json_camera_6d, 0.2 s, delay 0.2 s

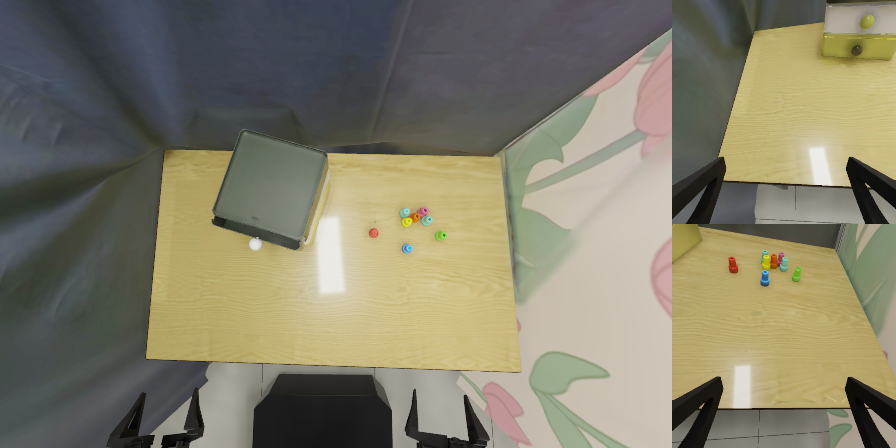R 218 366 548, 12 -74 66, 99 2 -16, 99. L -347 359 543, -10 -77 64, 99 -1 15, 99. Base. Camera 752, -1 -14 -99
{"right": {"position": [0.218, 0.366, 0.548], "rotation": [-0.107, -0.667, -0.737, 0.987, 0.020, -0.161], "gripper": 0.099}, "left": {"position": [-0.347, 0.359, 0.543], "rotation": [0.109, -0.644, -0.757, 0.988, -0.010, 0.151], "gripper": 0.099}, "base": [0.000, 0.000, 0.000]}

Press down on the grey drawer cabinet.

{"right": {"position": [0.218, 0.366, 0.548], "rotation": [-0.107, -0.667, -0.737, 0.987, 0.020, -0.161], "gripper": 0.099}, "left": {"position": [-0.347, 0.359, 0.543], "rotation": [0.109, -0.643, -0.758, 0.988, -0.010, 0.151], "gripper": 0.099}, "base": [0.019, 0.003, 0.000]}
